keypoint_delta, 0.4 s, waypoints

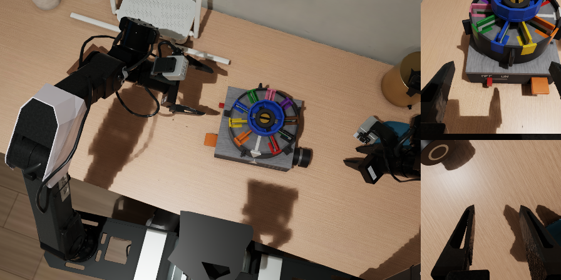R 336 862 157, -43 86 27, 73 16 66, 42. L -15 769 283, 90 41 -15, -17 2 -98, 94. Camera 929, 0 98 22, 100 0 0

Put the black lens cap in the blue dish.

R474507505475481469438470508 L500500500499500496501500505
